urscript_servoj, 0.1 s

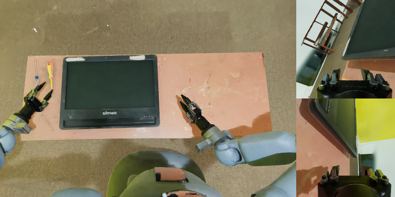R joints 22 38 -120 121 7 -29 54, 399 -84 91, 77 55 -32, 35 5 93, 53. L joints 27 1 59 -80 -11 -39 -26, 437 529 87, 87 -33 -37, -48 -35 -80, 51. Camera 163 60 1095, 23 1 -97, 4 -100 0
servoj([0.3855, 0.6686, -2.0999, 2.1070, 0.1232, -0.5113, 0.9503]) # right
rq_move(124) # right
servoj([0.4637, 0.0250, 1.0333, -1.4038, -0.1835, -0.6805, -0.4595]) # left
rq_move(129) # left

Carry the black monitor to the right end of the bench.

servoj([0.4136, 0.7631, -2.1344, 2.0722, 0.0367, -0.5571, 0.9058]) # right
rq_move(122) # right
servoj([0.4892, -0.0181, 1.0620, -1.2603, 0.2174, -0.7457, -0.7562]) # left
rq_move(127) # left
